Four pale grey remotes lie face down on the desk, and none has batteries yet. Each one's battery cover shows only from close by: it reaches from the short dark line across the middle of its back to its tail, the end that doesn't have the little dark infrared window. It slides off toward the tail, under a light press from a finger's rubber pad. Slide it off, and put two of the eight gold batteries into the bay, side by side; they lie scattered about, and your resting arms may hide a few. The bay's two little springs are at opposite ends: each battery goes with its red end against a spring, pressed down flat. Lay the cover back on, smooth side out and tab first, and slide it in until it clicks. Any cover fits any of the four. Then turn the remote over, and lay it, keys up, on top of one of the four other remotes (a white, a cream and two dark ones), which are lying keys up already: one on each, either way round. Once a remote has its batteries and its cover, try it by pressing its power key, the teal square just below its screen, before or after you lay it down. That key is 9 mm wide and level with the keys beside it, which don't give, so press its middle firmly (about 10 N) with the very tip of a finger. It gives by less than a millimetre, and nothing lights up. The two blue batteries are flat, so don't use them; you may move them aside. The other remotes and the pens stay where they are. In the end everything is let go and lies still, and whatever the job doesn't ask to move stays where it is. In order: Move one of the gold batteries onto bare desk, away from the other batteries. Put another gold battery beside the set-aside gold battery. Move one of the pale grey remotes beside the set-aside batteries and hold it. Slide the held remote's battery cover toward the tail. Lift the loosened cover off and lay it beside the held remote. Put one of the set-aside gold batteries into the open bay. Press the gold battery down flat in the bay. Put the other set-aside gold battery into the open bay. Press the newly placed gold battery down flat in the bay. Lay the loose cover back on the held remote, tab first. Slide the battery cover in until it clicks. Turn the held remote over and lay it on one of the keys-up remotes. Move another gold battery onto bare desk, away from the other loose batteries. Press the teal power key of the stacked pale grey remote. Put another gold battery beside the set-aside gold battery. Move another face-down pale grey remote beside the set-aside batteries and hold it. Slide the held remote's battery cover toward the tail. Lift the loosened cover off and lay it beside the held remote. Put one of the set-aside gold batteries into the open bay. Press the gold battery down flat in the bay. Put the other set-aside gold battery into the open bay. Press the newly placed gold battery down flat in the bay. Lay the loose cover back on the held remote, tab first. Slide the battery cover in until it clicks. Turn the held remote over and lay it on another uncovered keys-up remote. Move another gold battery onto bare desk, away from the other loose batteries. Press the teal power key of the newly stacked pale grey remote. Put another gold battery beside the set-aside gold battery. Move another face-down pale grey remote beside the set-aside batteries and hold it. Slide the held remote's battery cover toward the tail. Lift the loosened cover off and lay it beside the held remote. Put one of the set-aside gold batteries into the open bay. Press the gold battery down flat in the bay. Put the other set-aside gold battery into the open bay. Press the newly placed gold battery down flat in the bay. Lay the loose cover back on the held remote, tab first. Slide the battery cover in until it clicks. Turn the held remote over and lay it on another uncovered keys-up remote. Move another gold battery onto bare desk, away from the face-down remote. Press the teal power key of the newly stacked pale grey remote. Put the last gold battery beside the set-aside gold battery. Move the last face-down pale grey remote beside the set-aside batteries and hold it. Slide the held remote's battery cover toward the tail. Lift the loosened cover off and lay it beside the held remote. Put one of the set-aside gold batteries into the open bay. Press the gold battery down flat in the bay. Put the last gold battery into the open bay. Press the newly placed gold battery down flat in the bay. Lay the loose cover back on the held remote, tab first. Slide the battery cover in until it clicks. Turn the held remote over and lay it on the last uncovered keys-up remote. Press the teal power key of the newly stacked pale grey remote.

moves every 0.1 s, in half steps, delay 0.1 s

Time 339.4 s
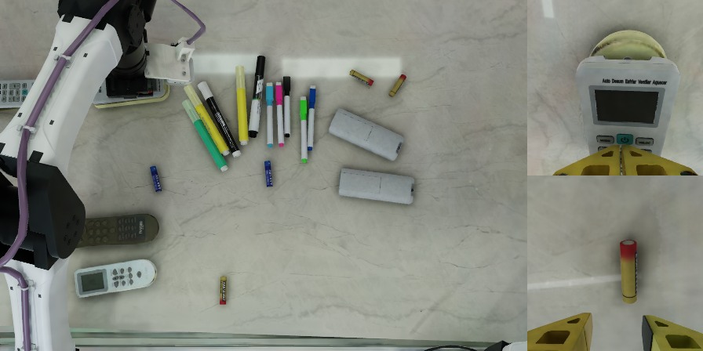C579 R615704295499600498599500488027 L444700330481598507511509401000

R511540520502490499500 L498522499
R510526514501494498500 L498532499
R507518513 L498540499
R506510509 L499546496
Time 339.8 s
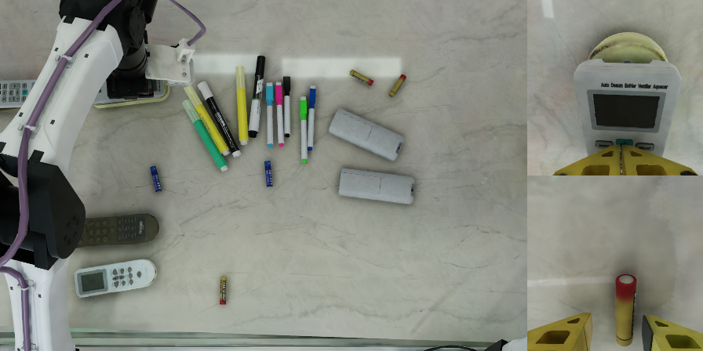C579 R616710297499600497600501492027 L444701330481598507511509401000

R506506507 L498554492
R503504503 L497562490
R503504503 L497568488
R502504501 L497570488494500500500
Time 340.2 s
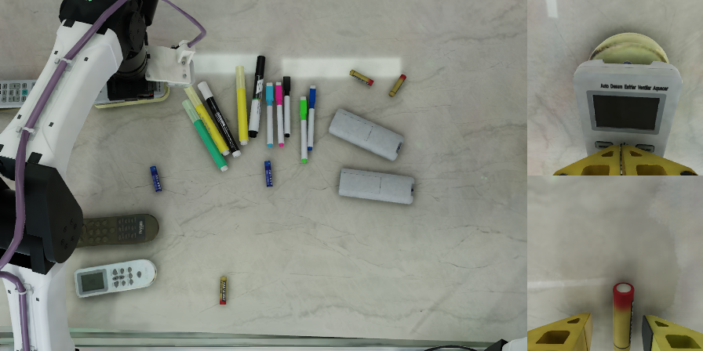C579 R616711298499600498600501493027 L444701330481598509511511401000

R502504501 L496572486492500500500
R502502501 L499572488492500500500
L498572486490500501500
L499572488489500499500
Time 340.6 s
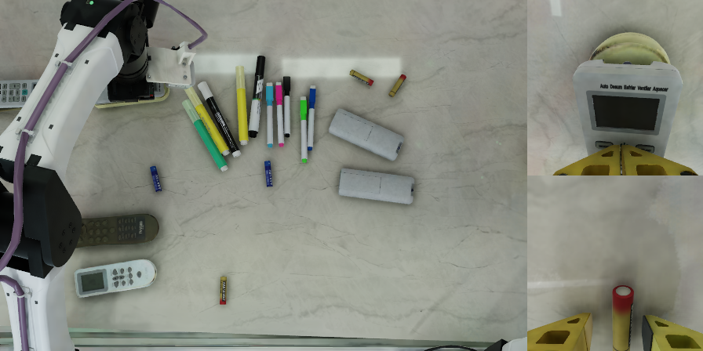C579 R616711298499600498600501493027 L444701330480597511510513401000

L498572486489500499500
L500572485489500499500
L500572485489500499500
L501572487489500499500
L501572487489500499500
L500572485489500499500
L500572485489500499500
R500500500500500500480 L500566485489500499500
R500500500500500500480 L500560484487500499500
R501470504504500499490 L497546480485500500500
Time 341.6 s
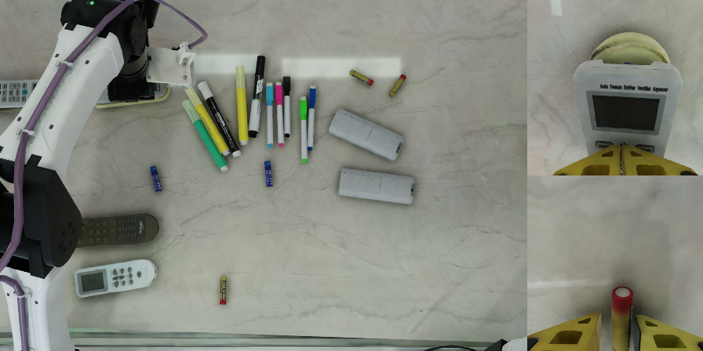C579 R616711298499600498600501493013 L444701330480597511510513401000

R503438510508500498500 L496530476482500501500
R480434487502500499500 L496506478482500501500
R452438457495500503500 L498484476482500501500
R409440429493500504500 L499464480487500499500
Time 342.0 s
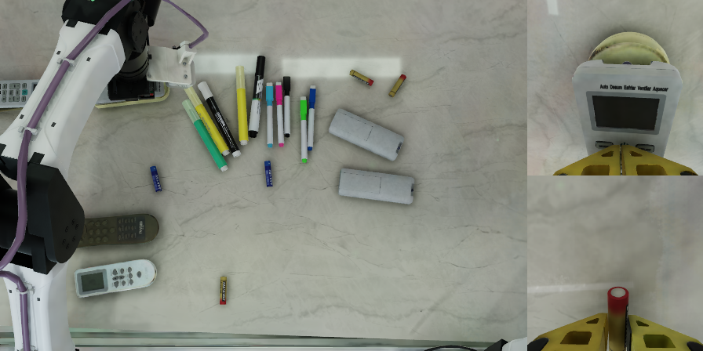C579 R617707300500600501600500494009 L444701330479597508510511401000

R375444415493500504500 L500444485491500498500
R347452405493500504500 L500446492495500497500
R342458407494504502500 L501458496497500497500
R343466404496508501500 L498484484493500498500
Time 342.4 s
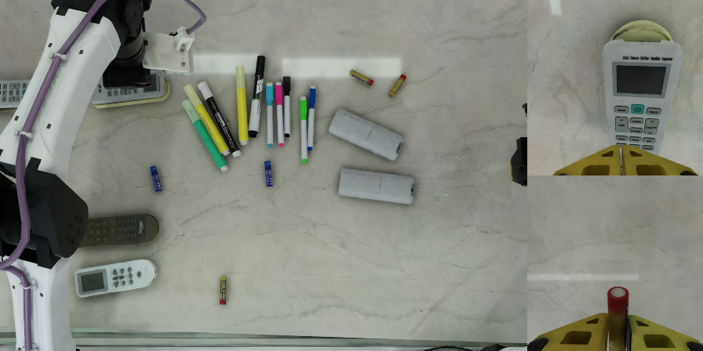C579 R602700292500600499600500499009 L444693332480597510510512401000

R344472402496512501500 L499500482491500498500
R350478400496514501500 L499504482491500498500
R355482403494516500500 L500504484491500498500
R361490404494518500500 L498504486491500498500
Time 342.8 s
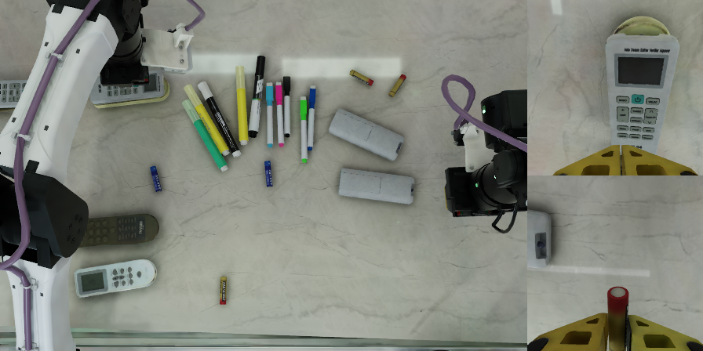C579 R574696281500600500600500505009 L444690332480597510510512401000

R370494406493520498500 L498504486493500498500
R361498425499522502500 L501504489495500497500
R348496447503524505500 L500502492
R343500444503524505500 L500502494
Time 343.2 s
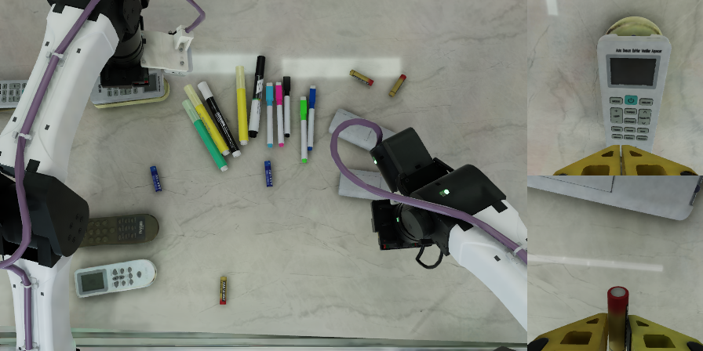C579 R545695268500600499600500509009 L444691331480598508510510401000

R337504445503522505500 L498502494
R339508436503522505500 L497500495
R342510432501522504500 L497500497
R351514435501522504500 L497500497
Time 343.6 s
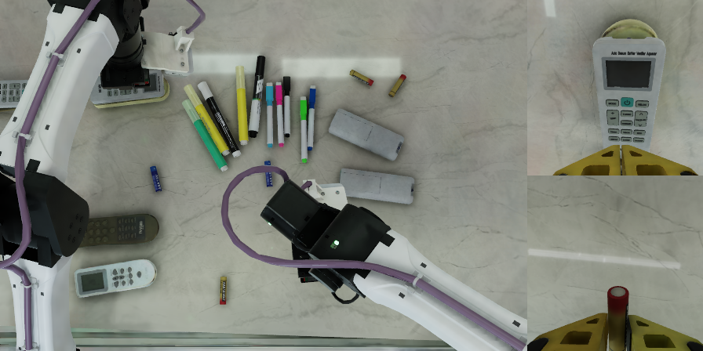C579 R521696259499600499600501510010 L445691331481598507510509401000

R358516438501520504500
R400526449499520498500 L498496501
R434532459498518494500 L499494502
R472530478498516494500 L499492504
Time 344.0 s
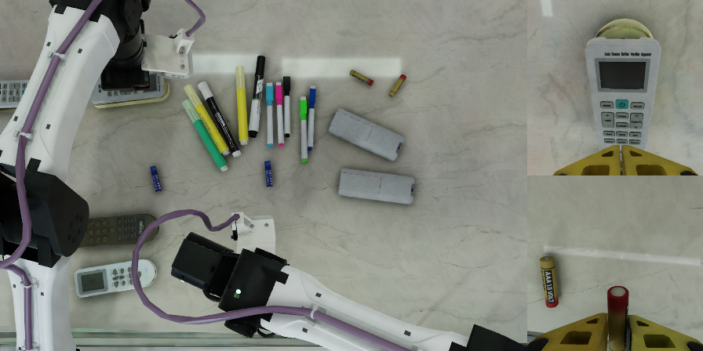C579 R495700247498600499600502507010 L444692330481598506510508401000

R489522490501514496500 L499494504
R493518498501510498500 L499494504
R492520500502508499500 L499494504
R490526501501506498500 L501494502
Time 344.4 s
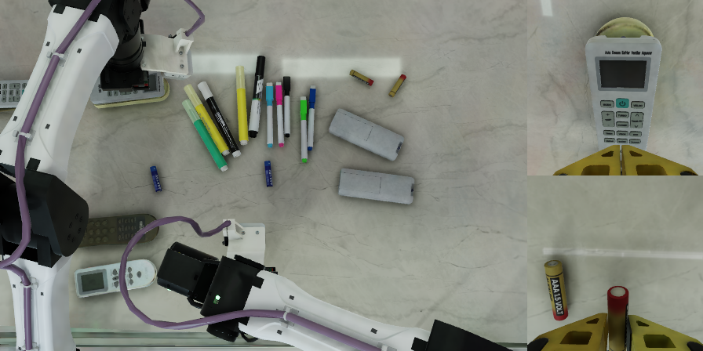C579 R493705246501600498600499503010 L444692330481598506511508401000

R490528501 L501494502
R492524500 L501494504
R494518500 L501494504
R496512499 L501494502
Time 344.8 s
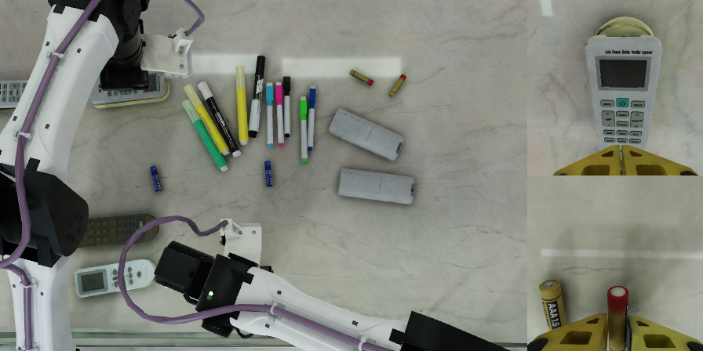C579 R492709246502600498600498503010 L444692330480598506511508401000

R498510499 L501494504
R501508498 L501494502
R503506497 L501494502
R505504495 L501494502
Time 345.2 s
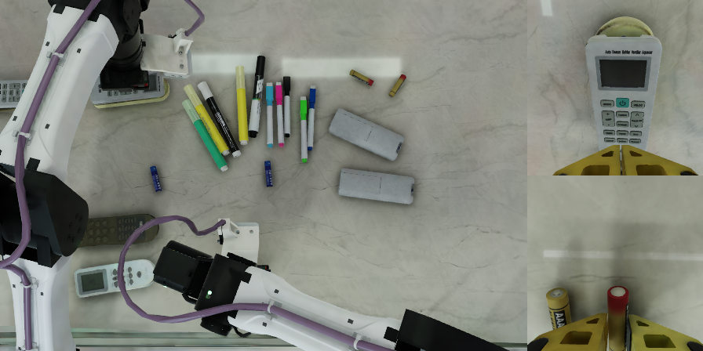C579 R490710247501600498600500503010 L444692330480598506511508401000

R505502495 L501494502
R505502497 L501494502
R506502498 L501494502
R506502500 L501494502
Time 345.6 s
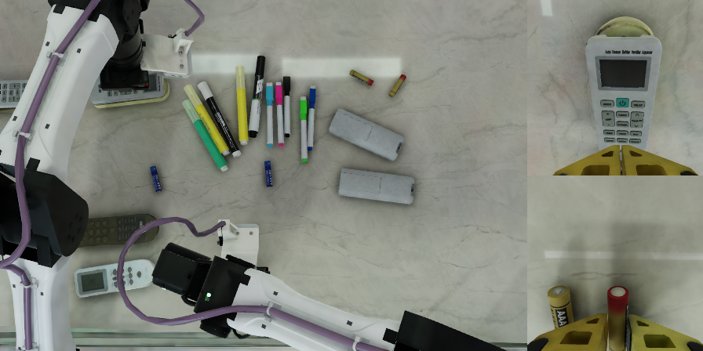C579 R490710246501600499600500501010 L444692330480598506511508401000

R506502498 L501494502
R506502498 L501496502
R506502498 L501496502
R506502498
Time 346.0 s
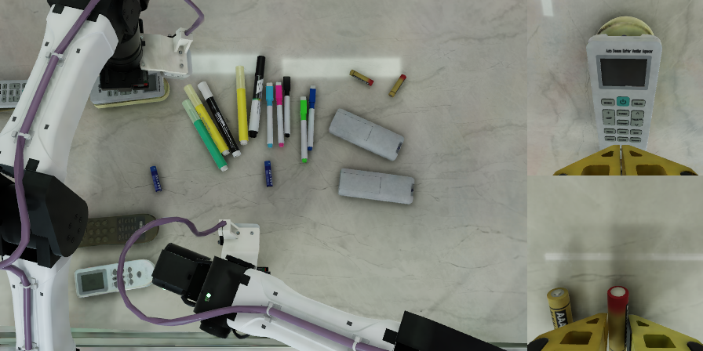C579 R490710246501600499600499500010 L444692330481598506511508401000

R506502498
R505502497
R505502497
R506502498
hold
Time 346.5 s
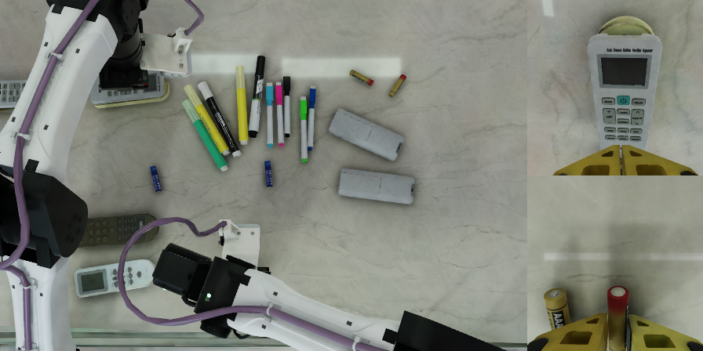C579 R490711246501600499600499500010 L444691330481598506511508401000

hold
hold
hold
R500500500500498500540
R500500500500498500540
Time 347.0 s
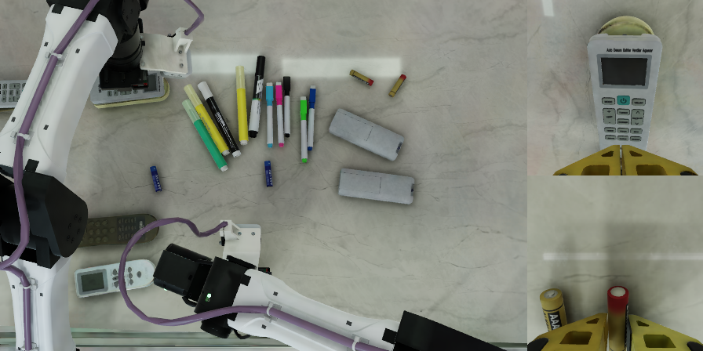C579 R491711246501600499600499500018 L444691330481598506511508401000

R500500500500500500539
R500500500500500500518
R500500500500500500509
hold
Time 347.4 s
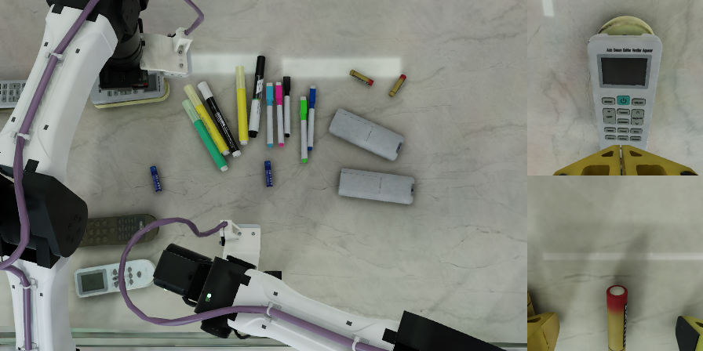C579 R491711246502600499600498500065 L444691330481598506511508401000

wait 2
R507478496
R515456494499500498500
R543448497502494493500
R563442502506486490500
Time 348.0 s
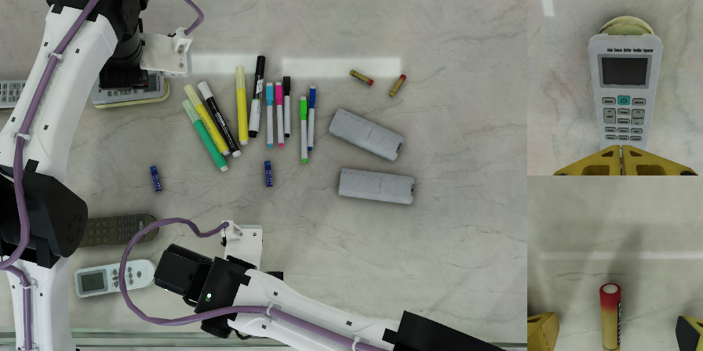C579 R492710246504600498600496501066 L444691330481598506511508401000

R562434531522472505500
R554434558534458518500
R561440577542444528500
R561444594548436535500
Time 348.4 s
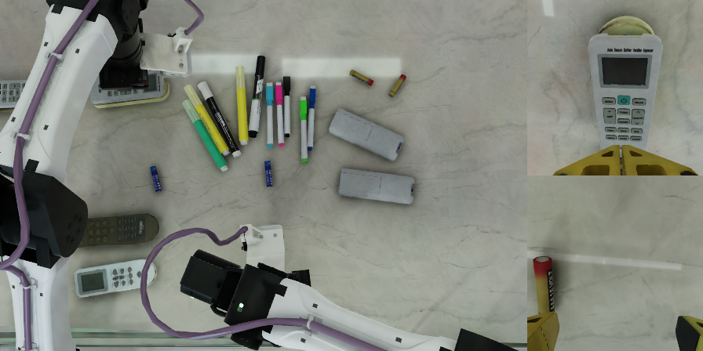C579 R504704247504600506599495514066 L444691330481598506511508401000

R571450591550428534500
R570452587551422536500
R565456576545420538500
R556460566540416541500
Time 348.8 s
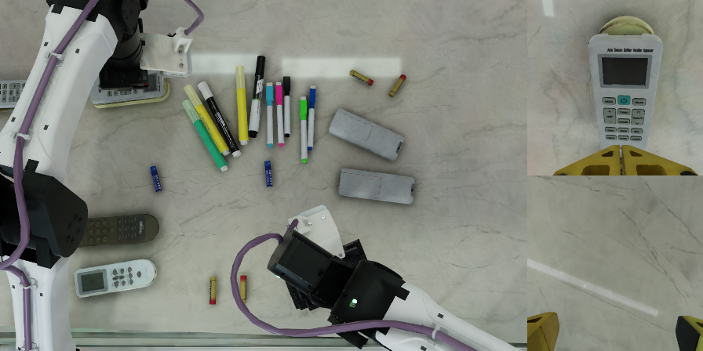C579 R524701257489597521591501542066 L444691330481598506511509401000

R541462553536418542500
R532464543534418543500
R521458542536422544500
R516452547539426546500
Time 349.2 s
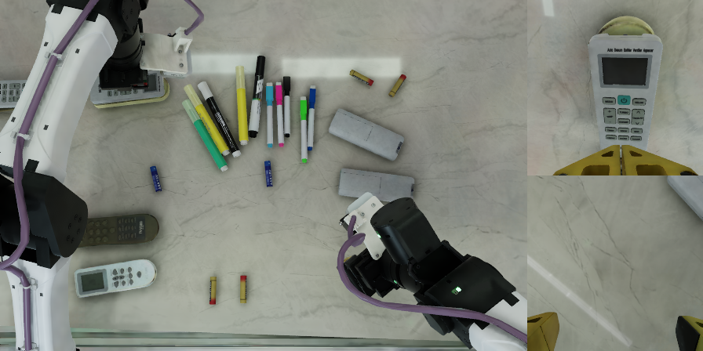C579 R539701264470592524575508565066 L444691330481598506511509401000

R516450547533430547500
R520452544529434546500
R529456540523436548500
R535452538523438548500
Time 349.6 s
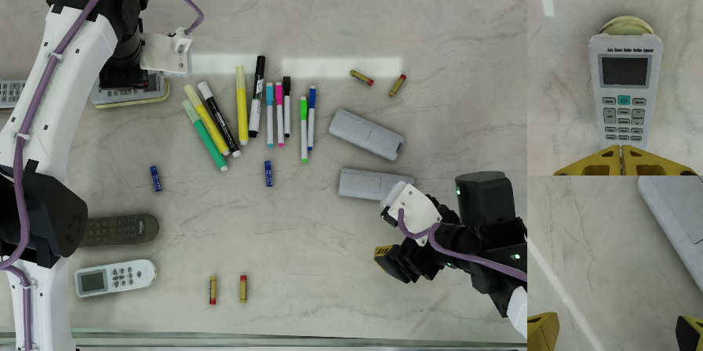C579 R549700269450584519557516580066 L444691330481598506511509401000

R543450545529440546500
R546454544532442543500
R539466548536446536500
R532474552541454529500
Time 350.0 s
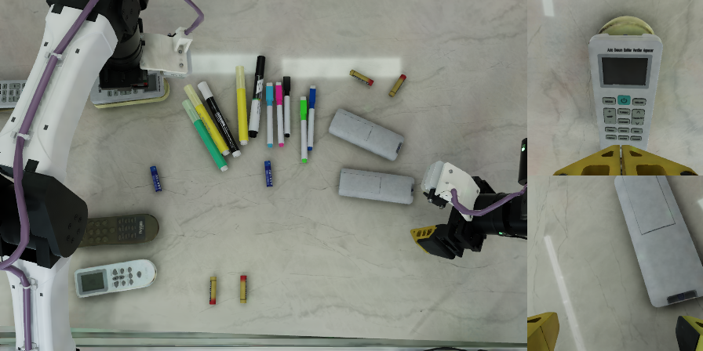C579 R559699276435575511538520590066 L444691330481598506511509401000

R512482546540466520500
R501486543538478517500
R492484533528488513500
R492482531522494513500
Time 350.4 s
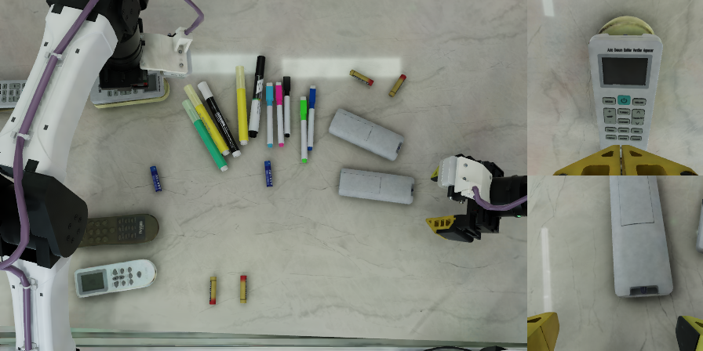C579 R564701282428569507518509598066 L444691330481598506511509401000

R492480531518498512500
R493478529516500512500
R492478527514500513500
R494476526514502513500
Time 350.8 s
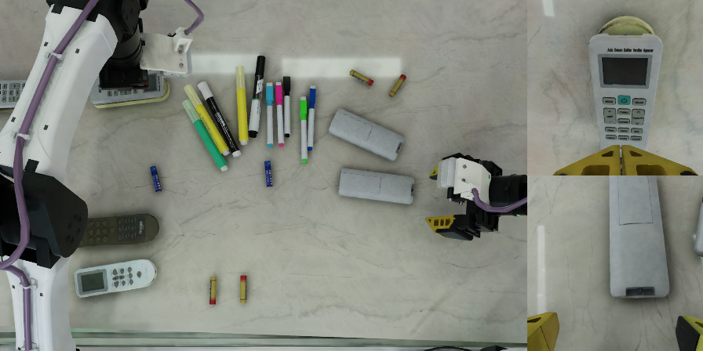C579 R564702283428569507516506598066 L444691330481598506511509401000

R494476526514502513500
R493478522511502512500
R496484517508502508500
R498490509503500505500
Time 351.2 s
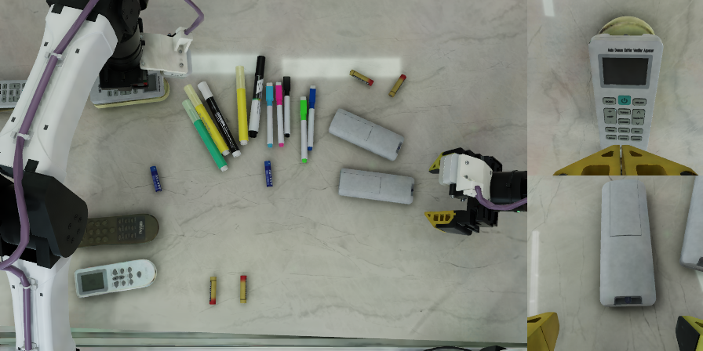C579 R563699285426566510516502599066 L444691330481598506511509401000

R499496504
hold
R501500496
R501502496
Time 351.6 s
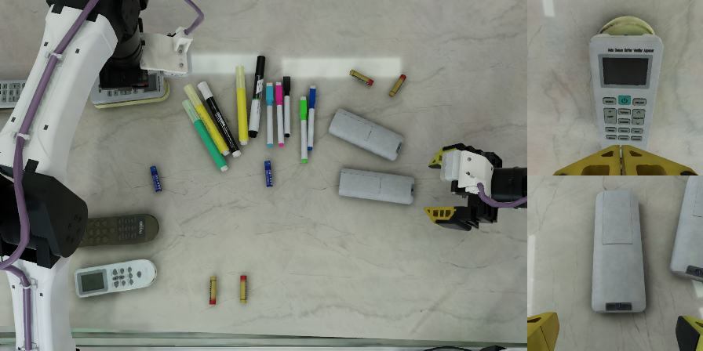C579 R563698286424564512516501599066 L444691330481598506511509401000

R501502496
R501502496
R501502496
R501502496
R501502496
R501502496
R501502496
R501502496
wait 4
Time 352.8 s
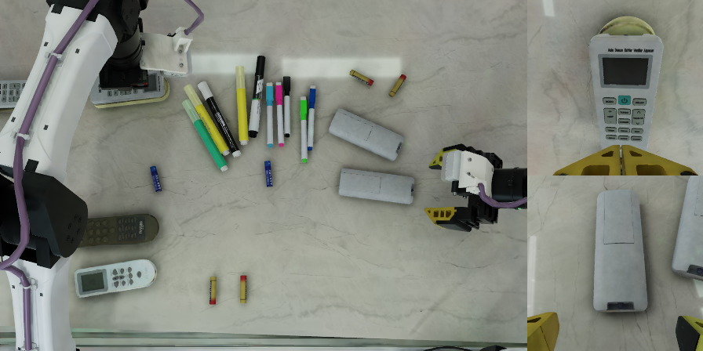C579 R563699286424564511516502599066 L444691330481598506511509401000

hold
R496512507504498499500
R489522513508496498500
R478540518508494498500
R471552522510492497500
R466554511504494499500
R470548504500498500500
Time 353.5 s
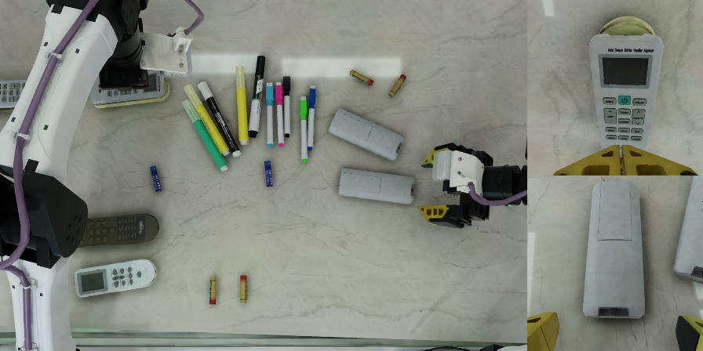C579 R561704288424564509513500599066 L444691330481598506511509401000

R480532503
R486522504500502500500
R488514503
R490510503
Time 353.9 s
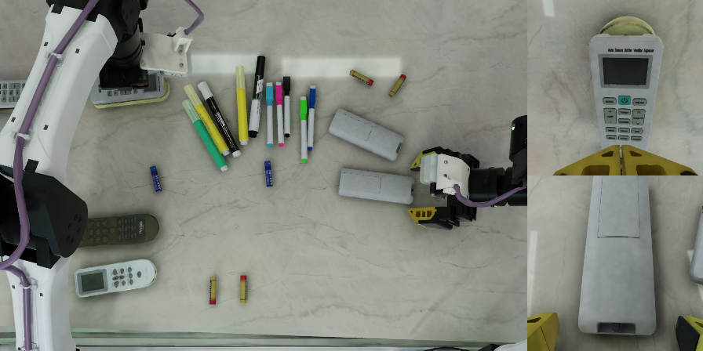C579 R558708287424565508512501599066 L444691330481598506511509401000

R490508501
R490508501
R489508499
R489508499
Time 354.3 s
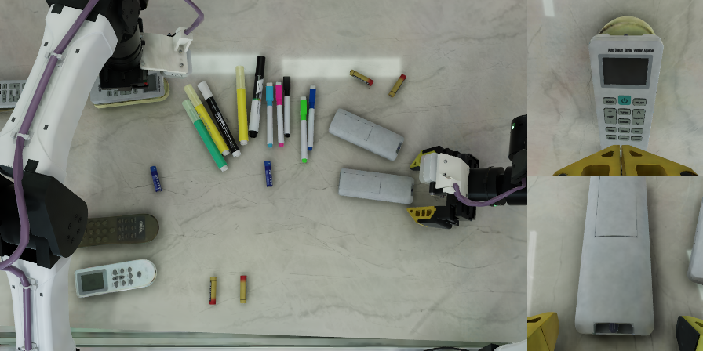C579 R558709288424565509512501599066 L444691330481598506511509401000

R492506500
R496504501
hold
hold
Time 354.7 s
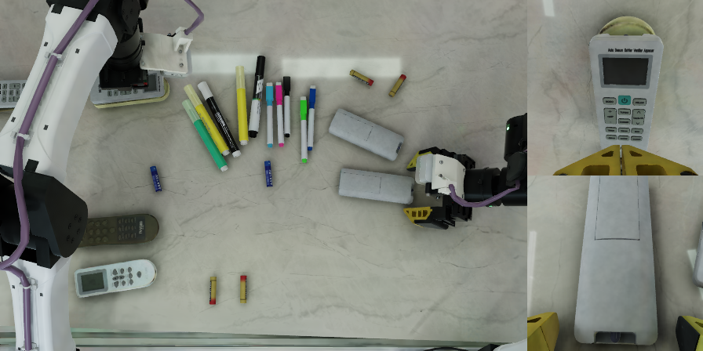C579 R557710288424565509512501599066 L444691330481598506511509401000

hold
hold
hold
R500498500500500500470 L500500500500500500520
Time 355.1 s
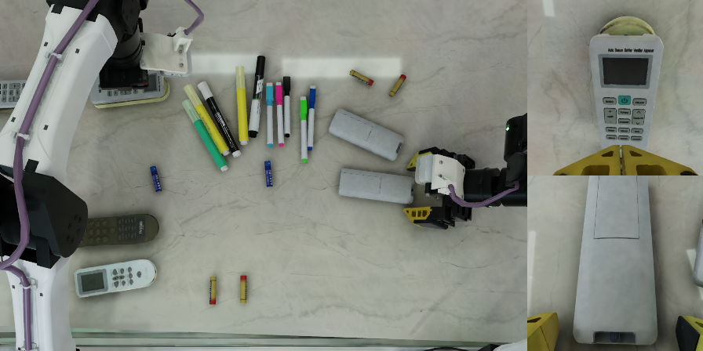C579 R557710288424565509513501599066 L444691330481598506511509401000

R500498500500500500470 L500500500500500500520
R500498500500500500484 L500500500500500500515
R500498500500500500492
R500498500500500500492
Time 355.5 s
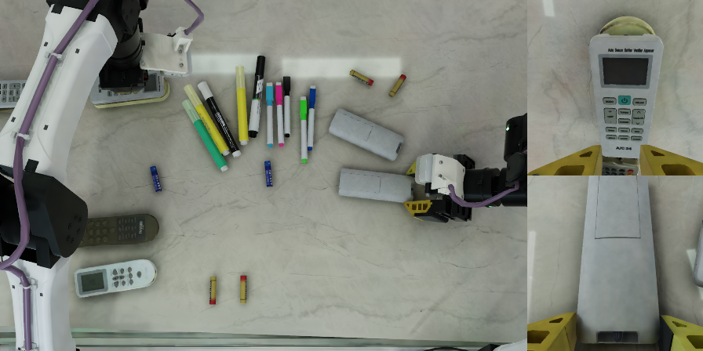C579 R557710288424565509513501599044 L444691330481598506511509401020

R500498500500500500492
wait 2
R497482495
R495464487498500501490
R486452502512506499490
R478442520528510497490
R456440520534520497490
R441442521534530497490
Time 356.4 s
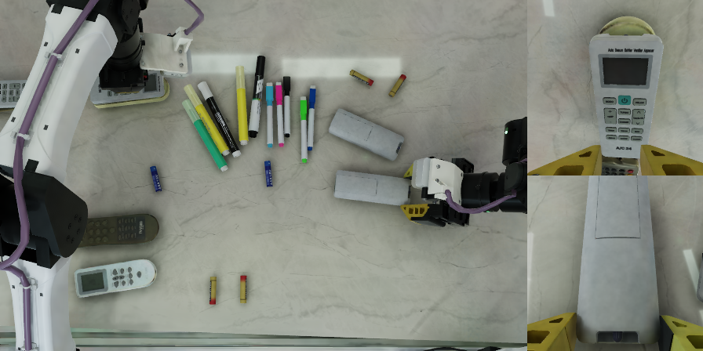C579 R554705286425565512514498599044 L444691330481598506511509401021

R429448506527542499490
R429452504520552499490
R430458502513560503490
R433460505510566506490
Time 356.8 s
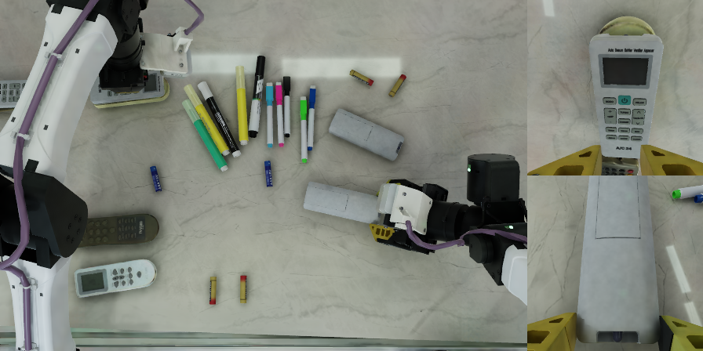C579 R542702278428566522523492597044 L444691330481598506511509401021

R438464508510568508490 L521500484495496489500
R441462513511568510490 L541500469492490477500
R442460515512566513490 L579498432483476459500
R440456516515564517490 L608494398473462445500
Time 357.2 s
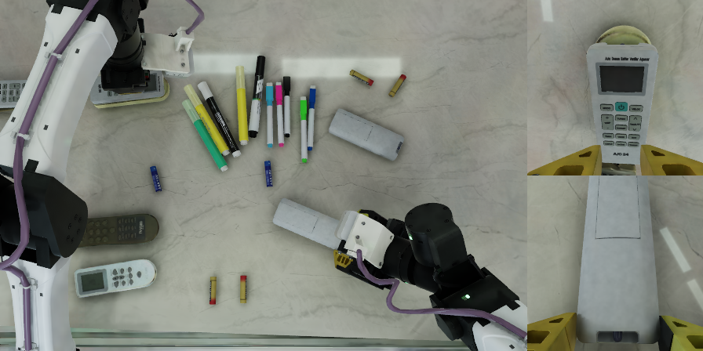C579 R528704266438571533543496590044 L446692329485599504513506401021

R429448521514554521490 L636490372464450435500
R416438528515546527490 L655486365460440432500
R435458529513538526490 L656496362450434436500
R449472526511528526490 L655504365441430441500
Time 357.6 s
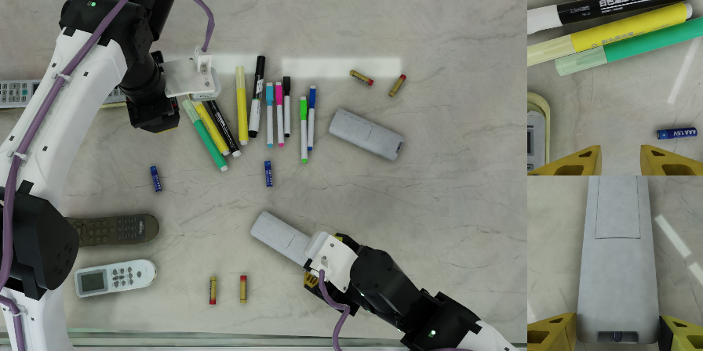C579 R518706259443573538554499584044 L463691311512599488532485406021

R465478534515524525490 L648516369434432451500
R477490537516518523490 L640520371429432458500
R488500534516516514490 L615524385435440471500
R497508528512514507490 L592524400442448482500
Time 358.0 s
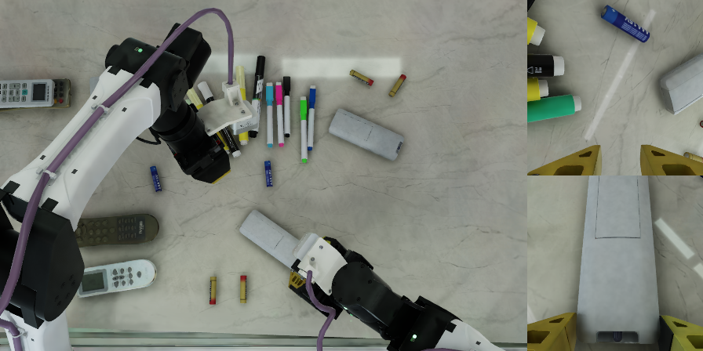C579 R514708259442570541559502581044 L483697290537587467550451428021

R504506522509512504490 L559516433458462490500
R509506518506512500490 L535512454470472495500
R512504515506510498490 L520506474481480497500
R512504515506510498490 L511504480485486498500
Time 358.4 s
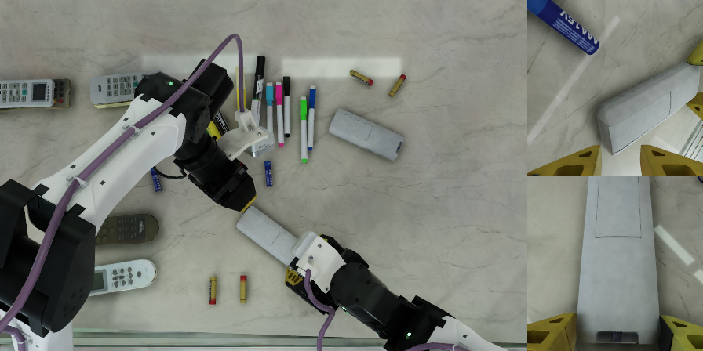C579 R513710260440568543560502580044 L491701281545579459558439446021

R514504515506510498490 L510500481489492497500
R514504515506510498490 L507498480489494497500
R514504515505510497490 L507498478489496497500
R514502515505510497490 L506498476489496497500
